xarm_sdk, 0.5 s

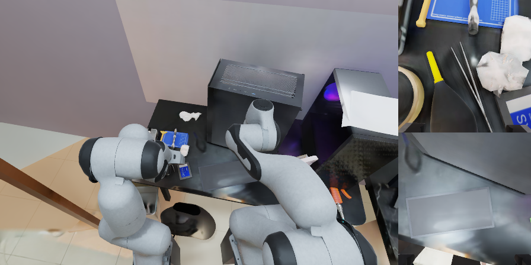R 330 -234 309, 1 2 -100, -2 -100 -2, 78. L 389 155 78, 22 -3 -97, -12 -99 0, 63. Camera -157 12 1159, 56 -4 -83, -7 -100 -1
right.set_servo_cartesian([330.3, -234.1, 308.6, -178.9, -0.4, -1.1])
right.set_gripper_position(850)
left.set_servo_cartesian([389.0, 154.7, 77.7, 180.0, -13.0, -6.7])
left.set_gripper_position(686)

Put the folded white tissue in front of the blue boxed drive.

left.set_servo_cartesian([436.7, 114.6, 78.5, 180.3, -6.4, -10.4])
left.set_gripper_position(687)
